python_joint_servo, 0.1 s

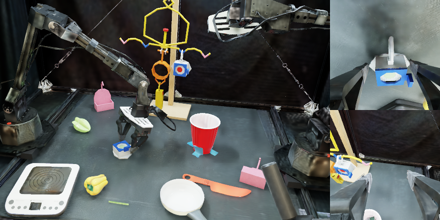R joints 9 -17 11 -63 96 83, 145 -182 384, 89 9 -45, 14 -99 8, 54. L joints 9 22 15 -9 65 -30, 21 112 23, -17 19 -97, -74 -67 0, 62. Camera -808 -98 618, 88 9 -47, 12 -99 4
right.servo_j([0.156, -0.302, 0.201, -1.104, 1.671, 1.440])
right.gripper.move(0.054)
left.servo_j([0.156, 0.387, 0.255, -0.151, 1.136, -0.521])
left.gripper.move(0.062)

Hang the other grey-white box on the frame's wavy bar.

right.gripper.move(0.053)
left.servo_j([0.152, 0.389, 0.256, -0.152, 1.136, -0.512])
left.gripper.move(0.063)
